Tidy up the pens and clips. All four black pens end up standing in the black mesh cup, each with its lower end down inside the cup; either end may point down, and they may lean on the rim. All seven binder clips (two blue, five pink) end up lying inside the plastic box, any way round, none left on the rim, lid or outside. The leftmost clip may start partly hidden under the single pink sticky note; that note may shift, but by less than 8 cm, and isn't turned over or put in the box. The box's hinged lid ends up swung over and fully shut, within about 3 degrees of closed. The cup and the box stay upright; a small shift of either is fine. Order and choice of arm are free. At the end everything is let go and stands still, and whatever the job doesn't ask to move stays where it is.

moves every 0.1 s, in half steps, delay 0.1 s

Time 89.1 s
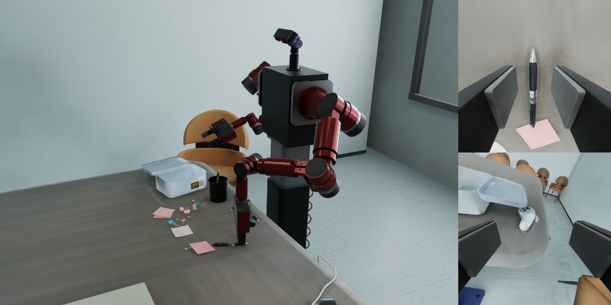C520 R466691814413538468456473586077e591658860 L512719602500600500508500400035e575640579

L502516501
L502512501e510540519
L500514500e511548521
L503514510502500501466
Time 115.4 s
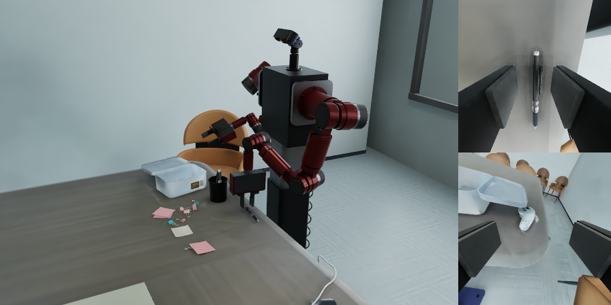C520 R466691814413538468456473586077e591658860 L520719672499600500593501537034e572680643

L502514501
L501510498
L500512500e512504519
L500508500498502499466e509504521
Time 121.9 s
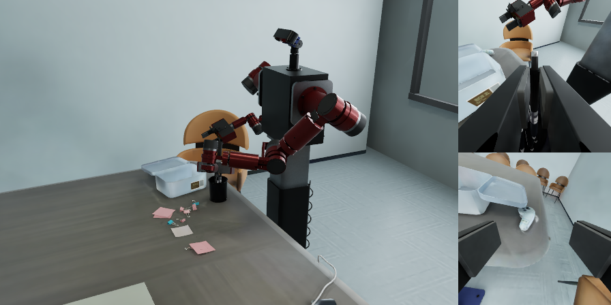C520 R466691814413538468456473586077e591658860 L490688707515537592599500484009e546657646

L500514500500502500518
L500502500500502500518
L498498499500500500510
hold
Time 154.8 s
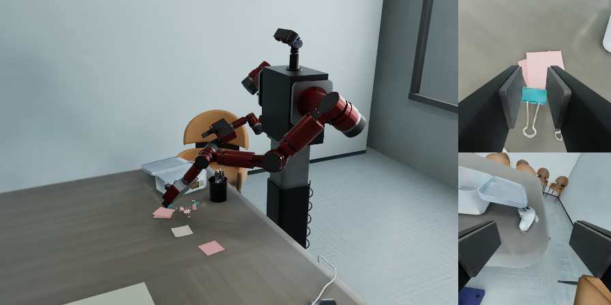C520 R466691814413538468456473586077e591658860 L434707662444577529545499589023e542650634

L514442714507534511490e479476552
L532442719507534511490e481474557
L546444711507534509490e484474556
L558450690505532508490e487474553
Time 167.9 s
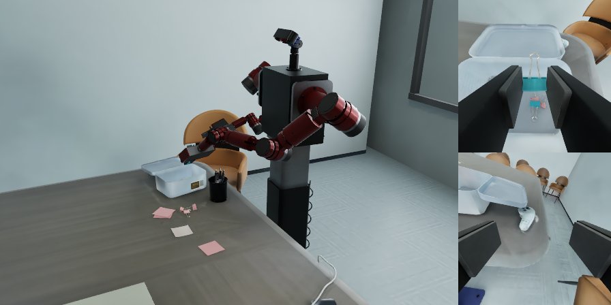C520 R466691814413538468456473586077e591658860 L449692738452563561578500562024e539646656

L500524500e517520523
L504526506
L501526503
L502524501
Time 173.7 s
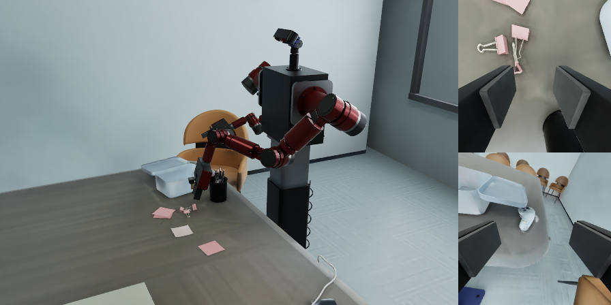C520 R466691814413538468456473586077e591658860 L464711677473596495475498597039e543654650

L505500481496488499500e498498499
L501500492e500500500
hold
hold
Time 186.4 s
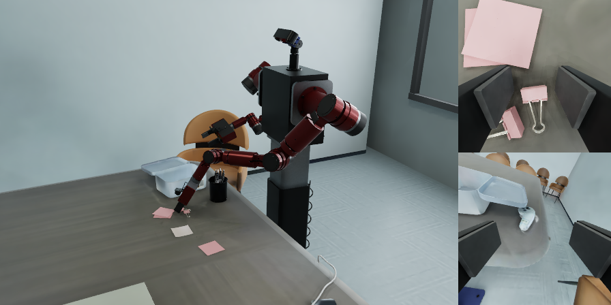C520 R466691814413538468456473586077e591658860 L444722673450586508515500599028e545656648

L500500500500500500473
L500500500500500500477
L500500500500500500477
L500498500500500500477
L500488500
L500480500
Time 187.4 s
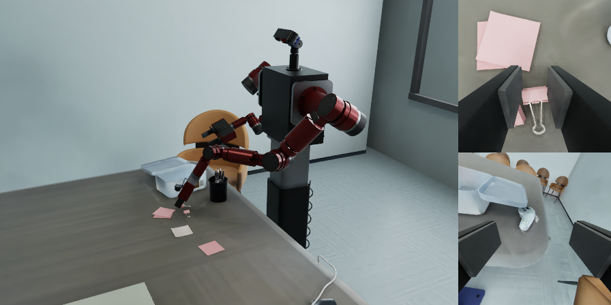C520 R466691814413538468456473586077e591658860 L445716673450587508514499599024e544655646

L498476499
L500476500
L500486500
L498496499
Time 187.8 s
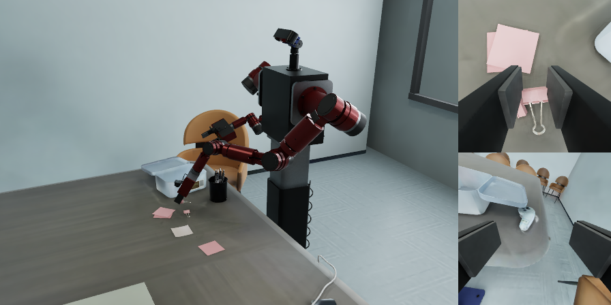C520 R466691814413538468456473586077e591658860 L444712673450586508514499599024e543655645

hold
hold
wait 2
L493486531502510505490e497494503
L481450610507530515490e488484515
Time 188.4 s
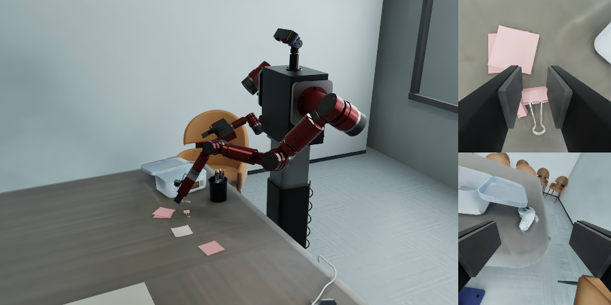C520 R466691814413538468456473586077e591658860 L444711675449586510517499598024e542653646

L478408697513552528490e479470528
L497382749517566536490e476462536
L529382750517566536490e478460537
L548400710513554528490e484464532
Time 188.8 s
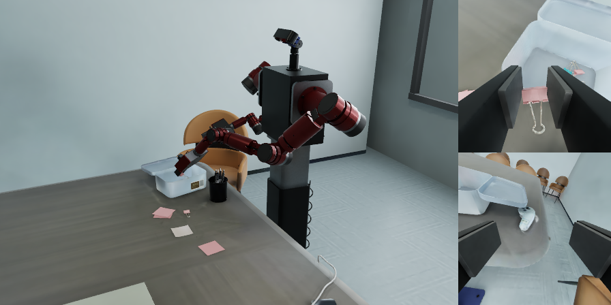C520 R466691814413538468456473586077e591658860 L443692717442572539554497584024e539649651

L541438630508534518490e489476524
L518476549504514508490e497492508
L504498506
hold
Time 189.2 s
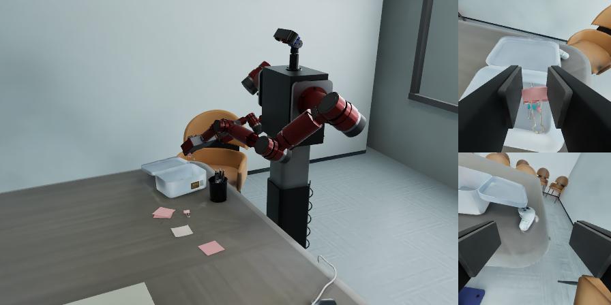C520 R466691814413538468456473586077e591658860 L449681740445563555570500571024e537644655

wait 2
L500512500
L500524500
L500530500
L500528500e520528527
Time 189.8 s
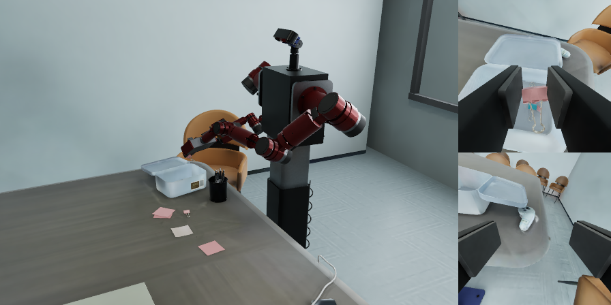C520 R466691814413538468456473586077e591658860 L449685739445563555570500571024e539646656

L502528501e525532531
L506530507
L501530503
L500530500
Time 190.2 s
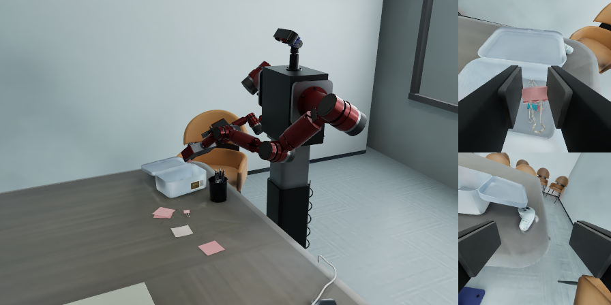C520 R466691814413538468456473586077e591658860 L449690739445563555570500571024e542650660

L502528501e517516523
L502528501e518518526
L504528506
L502528501
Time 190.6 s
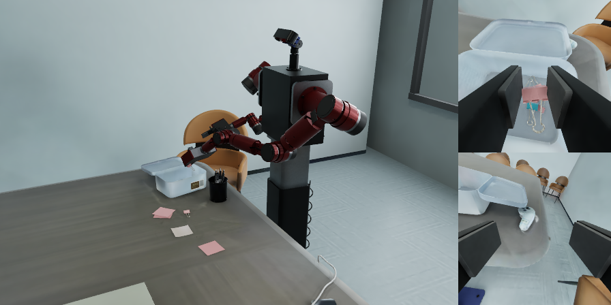C520 R466691814413538468456473586077e591658860 L449695739445563555570500571024e544652662

L500530500
L500530500
L502528501
L502528501
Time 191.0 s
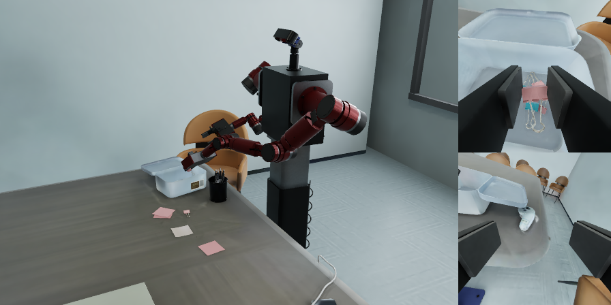C520 R466691814413538468456473586077e591658860 L448701739445563555570500571024e545653664

L502528501
L500528500
L500528500
L500528500
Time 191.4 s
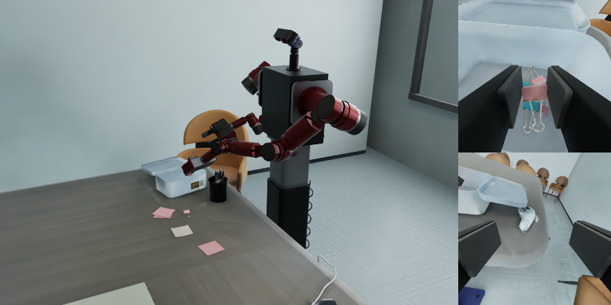C520 R466691814413538468456473586077e591658860 L449707739445563555570500571024e545652665

L500516500498500499514
L502504501498500499506
hold
hold
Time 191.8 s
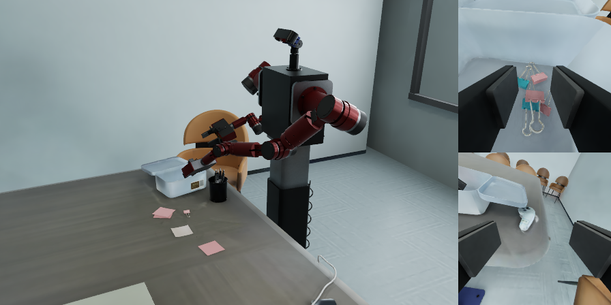C520 R466691814413538468456473586077e591658860 L449710740445563554570500571033e544651666

hold
hold
hold
L500488500
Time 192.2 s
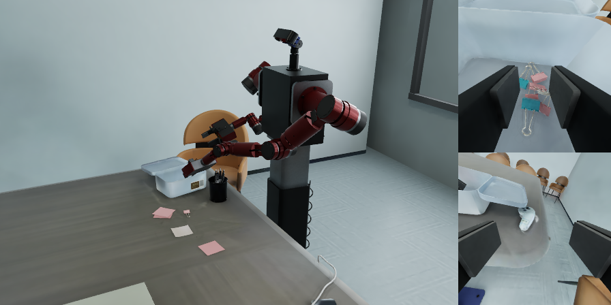C520 R466691814413538468456473586077e591658860 L449710740445563554570500571031e545651666

L500478500
L501474498
L501474498
L501476496
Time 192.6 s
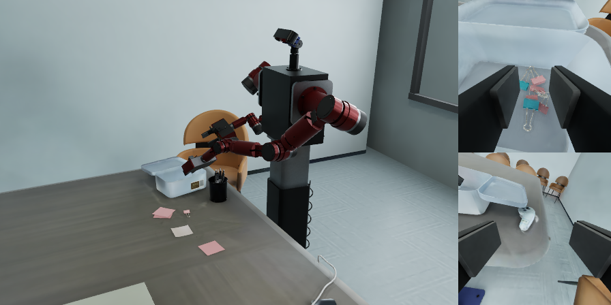C520 R466691814413538468456473586077e591658860 L449705739445563554570500571031e545653664

L504474495e511516498
L507476492e514520497
L511478493
L510480491
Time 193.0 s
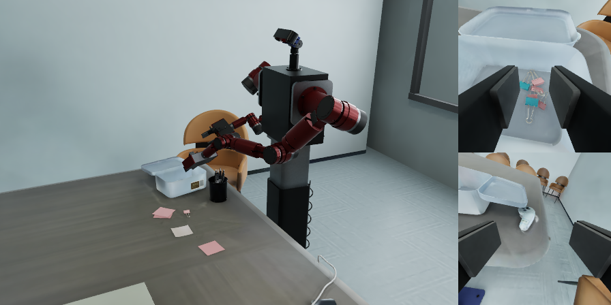C520 R466691814413538468456473586077e591658860 L450700738445563554570500571031e547655663

L510480491
L510478489
L510480489
L510480489
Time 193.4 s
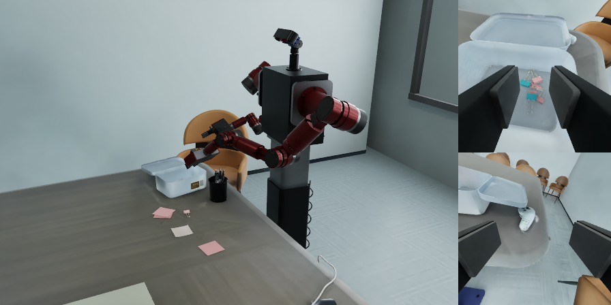C520 R466691814413538468456473586077e591658860 L453695736445563554570500571031e548658660

L510478489
L508478490
L508478490
L507488494e509508503
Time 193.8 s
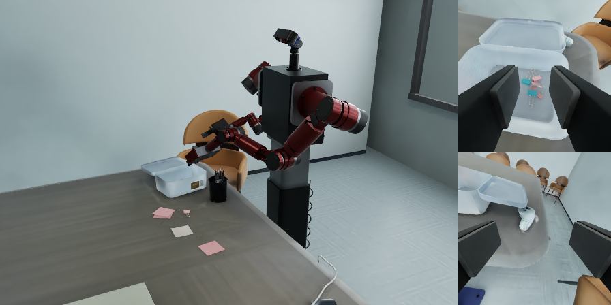C520 R466691814413538468456473586077e591658860 L454691734445563554570500571031e549660659

Le508506507
hold
hold
hold
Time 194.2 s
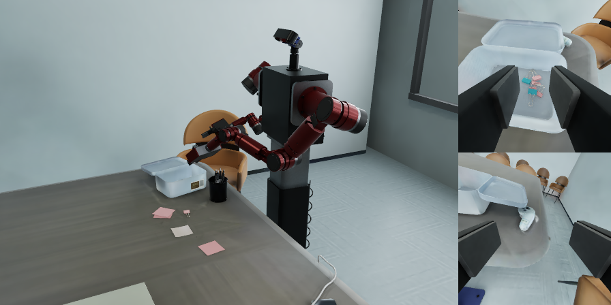C520 R466691814413538468456473586077e591658860 L455690733445563554570500571031e549660657

L497506484496502499500e497498490
L496518443488504493500e484490468
L493522399479506488500e472478443
L490512377475510487500e466468432
L492498384479510488500e470466438
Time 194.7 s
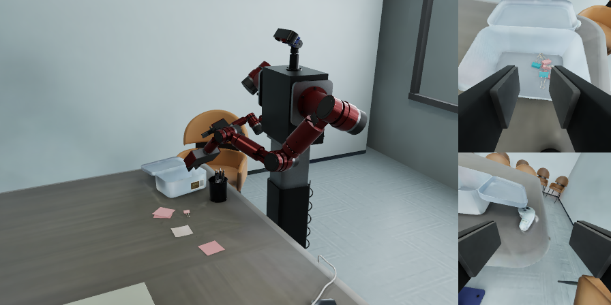C520 R466691814413538468456473586077e591658860 L455695716454575548575503566031e546658651

L492490423488506493500e480474456
L495492468e492488480
L496498492
hold
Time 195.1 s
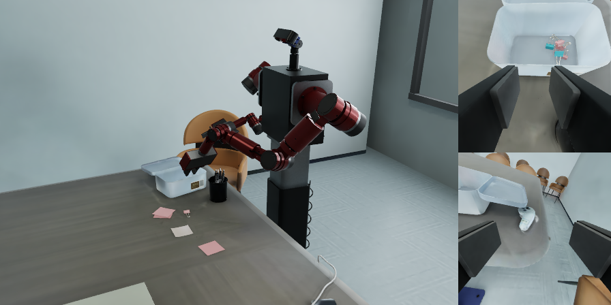C520 R466691814413538468456473586077e591658860 L454694706458578545576504564031e542654644

hold
hold
L500512483496502499500e499498491
L500544436492506493500e497494469
L500574380488510487500e496486443
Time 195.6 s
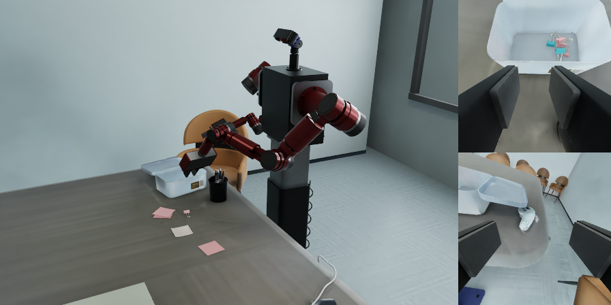C520 R466691814413538468456473586077e591658860 L454696703460580545578504563031e542653641

L499582342488510485500e495478428
L500566334492506488500e495474426
L501544353495502492500e499474434
L500522402e501480458
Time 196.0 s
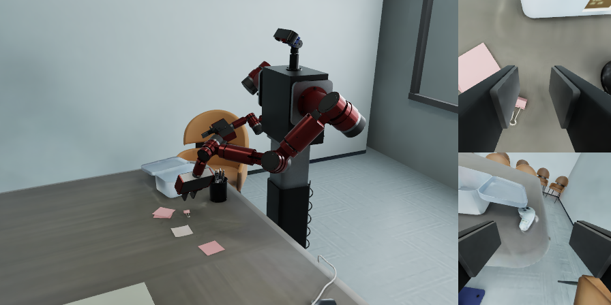C520 R466691814413538468456473586077e591658860 L455712670471586542583500556031e542649628

L498506459e500492483
L499500491
hold
hold
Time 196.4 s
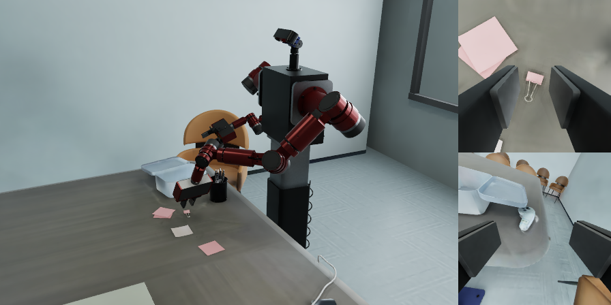C520 R466691814413538468456473586077e591658860 L455713665471586541582500557031e541647625

hold
L498510506501498498515
L494520511501498498515
L493524514
L493522512
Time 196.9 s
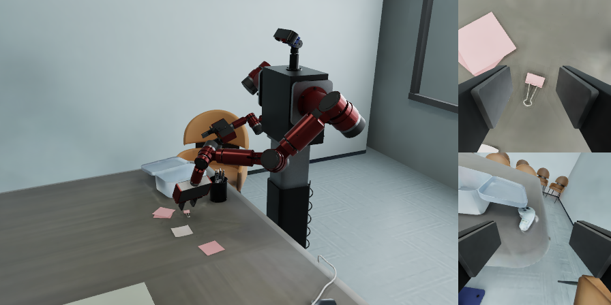C520 R466691814413538468456473586077e591658860 L454716666471587541582500558046e540646627

L493522512
L493522512
L497512509
L497506508
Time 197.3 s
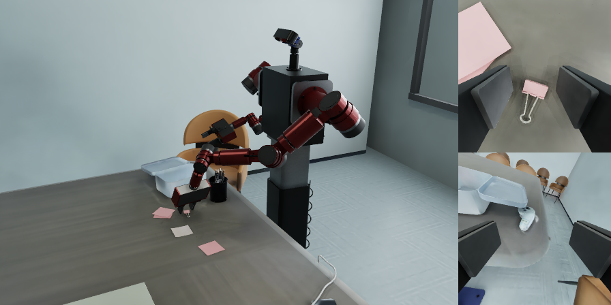C520 R466691814413538468456473586077e591658860 L453720668472587541582500558046e538644631

L495510507
L498506506500500500460
L499500502500500500460
L500500500500500500471
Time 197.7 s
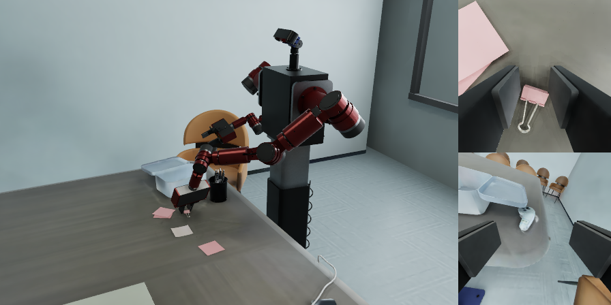C520 R466691814413538468456473586077e591658860 L452721669471587541582500558025e537643633

L500500500500500500476
L500500500500500500476
L500502500500500500476
L500490500
L500480500
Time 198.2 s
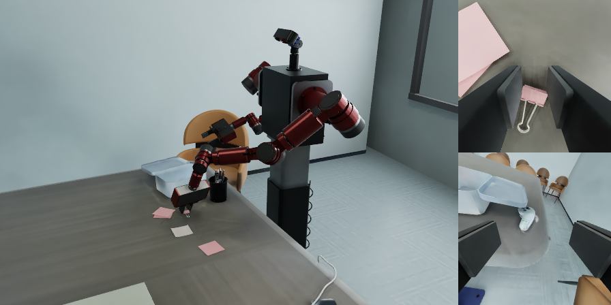C520 R466691814413538468456473586077e591658860 L452721669471587541582500558025e537643633

L501478498
L501478498
L501478498
L500476500
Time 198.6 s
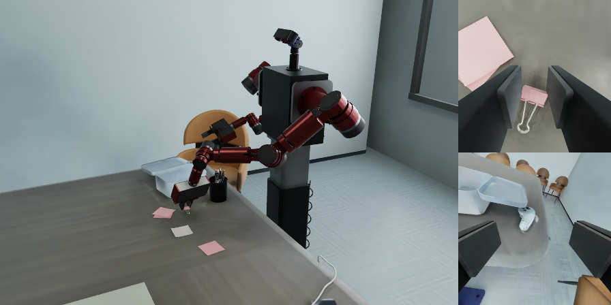C520 R466691814413538468456473586077e591658860 L452716669471587541582500558025e538644630

L498478499
L498478499
L498484499
L500494500
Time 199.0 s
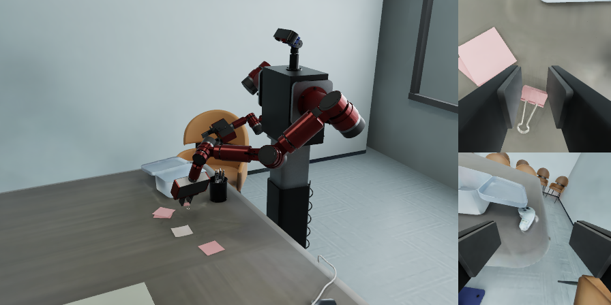C520 R466691814413538468456473586077e591658860 L452712669471587541582500558025e539644629

hold
hold
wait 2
L497498514e497498508
L489488552503498503490e494498523
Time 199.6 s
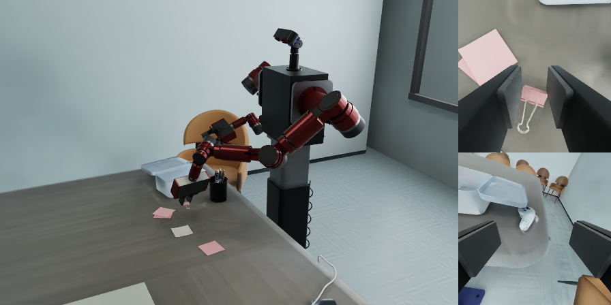C520 R466691814413538468456473586077e591658860 L452712669471587541582500558025e538644630

L481472602505496508490e493502542
L480456646508496512490e491502559
L486436681513498516490e491500569
L495420697519498518490e494498573
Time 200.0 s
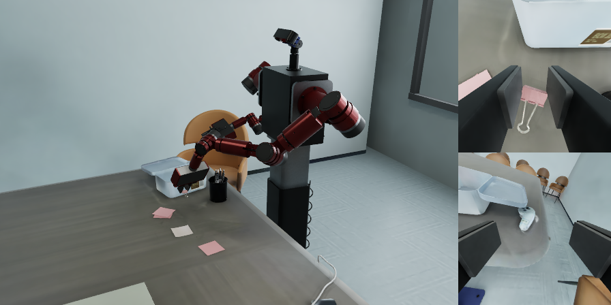C520 R466691814413538468456473586077e591658860 L447702698462581545579503561025e537644640

L509410695522500515490e496494573
L519408678523502513490e498492568
L523420641519502511490e502494552
L517450585512502507490e502496530
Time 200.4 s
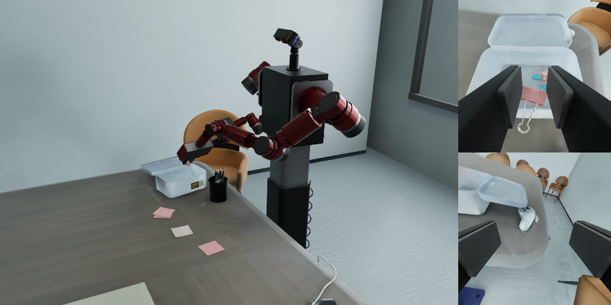C520 R466691814413538468456473586077e591658860 L449686730455570555578501562025e537643652

L508480535506500502490e500498511
L502496505
hold
hold
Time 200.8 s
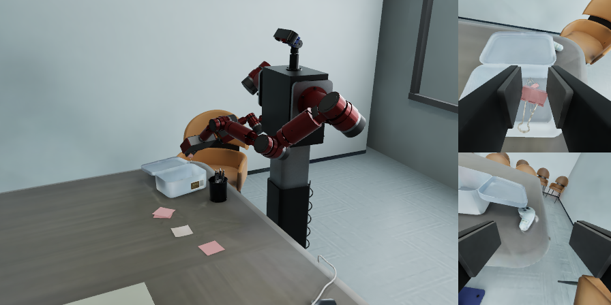C520 R466691814413538468456473586077e591658860 L451681738454567558578500562025e537642655

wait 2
L500512500
L500522500
L500528500
L500528500e517522523
